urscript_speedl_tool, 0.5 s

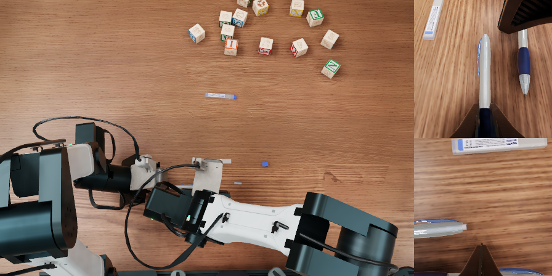R 3 884 157, 6 91 41, 100 -2 -10, 1. L -92 883 182, 79 61 0, 2 -3 -100, 11. Camera 898, 0 95 32, 100 0 0

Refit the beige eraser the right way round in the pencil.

speedl(in_tool([0.018, 0.008, -0.011, 0.42, 0.02, -0.90]), a=5) # right
rq_move(255) # right
speedl(in_tool([0.000, 0.000, 0.000, 0.00, 0.00, 0.00]), a=5) # left
rq_move(230) # left
